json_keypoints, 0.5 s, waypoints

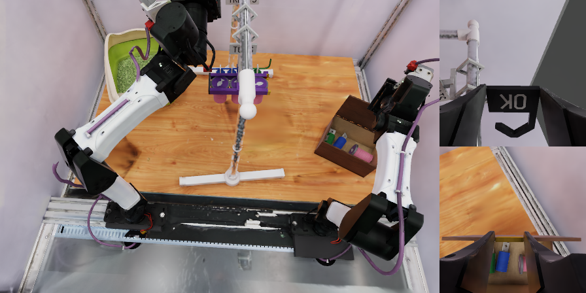R 331 -453 258, 81 -41 -42, -45 -89 0, 34. L 390 76 582, 96 5 29, -29 15 94, 68. Camera -193 27 921, 46 2 -89, 6 -100 1
{"right": {"points": [234.1, -404.3, 308.1, 343.4, -429.3, 257.6, 319.0, -477.6, 257.6]}, "left": {"points": [275.2, 69.7, 547.8, 377.2, 83.0, 623.6, 402.8, 69.6, 540.8]}}

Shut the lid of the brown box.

{"right": {"points": [167.2, -367.7, 271.4, 272.3, -394.9, 214.5, 249.0, -439.0, 214.3]}, "left": {"points": [275.2, 70.8, 547.9, 379.7, 82.2, 616.1, 400.5, 71.1, 547.7]}}
